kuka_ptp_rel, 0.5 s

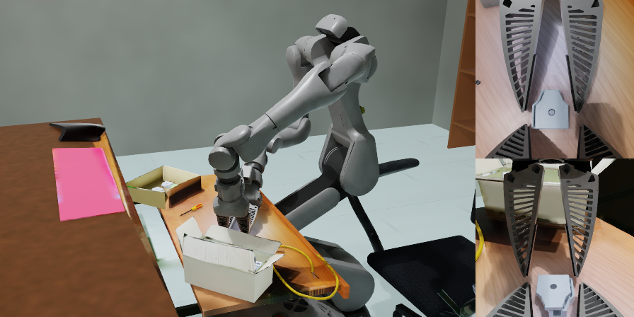R joints -73 -3 -41 -106 -9 -38 19, 447 258 20, 49 74 -46, 84 -55 0, 48. L joints -29 49 139 -64 -30 -35 -63, 467 297 28, -20 -29 -94, -84 54 1, 50. Camera 962 1689 818, -32 -88 -34, -94 34 0

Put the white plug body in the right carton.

R: PTP_REL {A1 0.63, A2 0.65, A3 -0.15, A4 1.25, A5 0.05, A6 0.30, A7 -0.16}
R: GRIP(42.9)
L: PTP_REL {A1 -0.72, A2 -0.91, A3 2.00, A4 0.03, A5 -0.47, A6 -0.41, A7 1.28}
L: GRIP(49.7)
